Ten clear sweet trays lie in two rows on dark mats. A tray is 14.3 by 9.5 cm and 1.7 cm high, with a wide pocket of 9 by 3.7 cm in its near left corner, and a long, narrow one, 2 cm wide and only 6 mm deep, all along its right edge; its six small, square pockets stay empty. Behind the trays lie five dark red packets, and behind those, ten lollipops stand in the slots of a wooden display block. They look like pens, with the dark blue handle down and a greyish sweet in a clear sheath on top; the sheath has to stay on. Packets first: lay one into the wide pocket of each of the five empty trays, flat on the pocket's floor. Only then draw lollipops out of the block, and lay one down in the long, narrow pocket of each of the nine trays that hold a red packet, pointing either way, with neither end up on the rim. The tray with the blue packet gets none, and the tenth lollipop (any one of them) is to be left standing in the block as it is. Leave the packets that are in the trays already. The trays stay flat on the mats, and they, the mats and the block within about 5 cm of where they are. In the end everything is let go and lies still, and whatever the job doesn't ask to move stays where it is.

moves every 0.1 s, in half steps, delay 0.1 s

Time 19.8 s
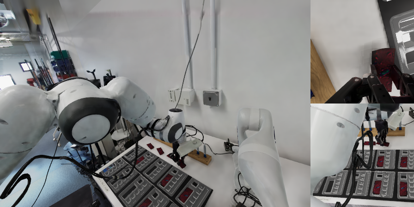C520 R510656399498600502409499458028e447521326

R343454410496594494490
R343458408496596494490
R343460410496596494490
R345462414496598494490
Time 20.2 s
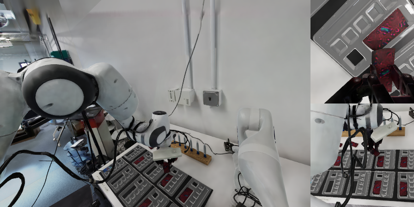C520 R487653390497600501400497501028e438506325

R347466415495598492490
R349470419497598492490
R358474427499590492490
R368476432499584492490
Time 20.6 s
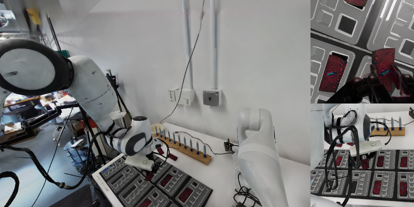C520 R464653380497600500411497545028e426496326

R391480440499558492490
R410484451501536492490
R433488463501520492490
R448492470502512494490
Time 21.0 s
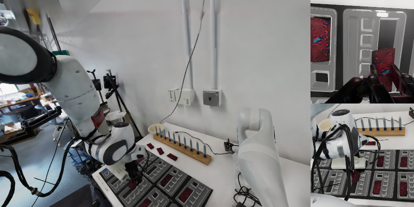C520 R446653372497600499425499567028e417490327

R464496479502510494490
R475500486504508494490
R485504493504506494490
R492506497504506494490
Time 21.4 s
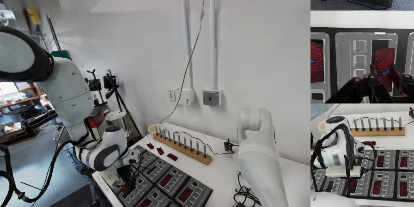C520 R439655368498600499427499568028e414490329

R498510500502506494490
R500512502502506496490
R502510504502506496490
R504506506504504496490
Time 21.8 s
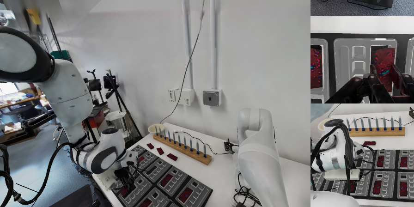C520 R437656367498600499427499569028e413490330

R507504508504504496490
R509500507502504496490
R508500505502504496490
R508500505502504496490
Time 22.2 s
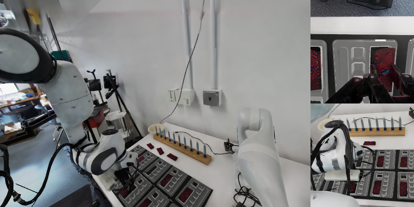C520 R437657367499600500427499569028e414491330

R506500506
R502500506
hold
hold
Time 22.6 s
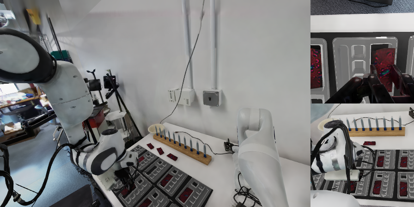C520 R438656367500600500429500570028e413491331

hold
hold
hold
hold
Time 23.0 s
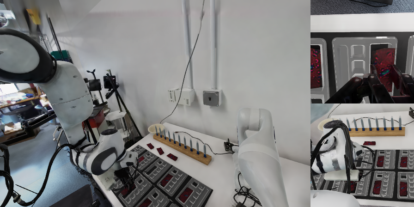C520 R438656367500600500429500570028e413491331

hold
R500502498
R500502496
R500502496
R500502496
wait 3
R500498498500500500540
R500498498500500500540
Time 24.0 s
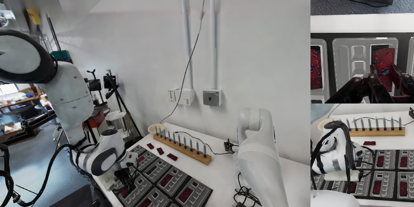C520 R438657367500600500429500570028e413491332

R500498498500500500540
R500498498500500500540
R509488515500494500532
R520478531500488500524
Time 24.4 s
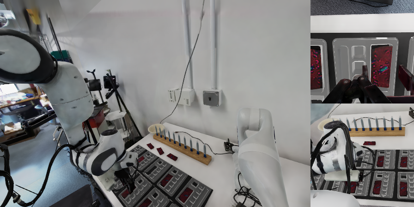C520 R438657367500600500429500570056e413491331

R539470561500474500515
R557462586498462500507
R575460613498448500500
R588462632498440500500
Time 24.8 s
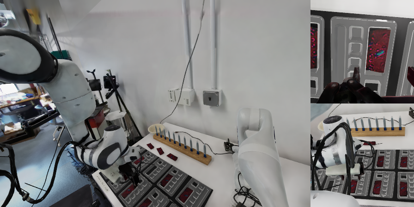C520 R442654375501600501421500562076e414491331

R593470643496434502500
R596484649496432504500
R594498653496430504500
R594508657496430504500
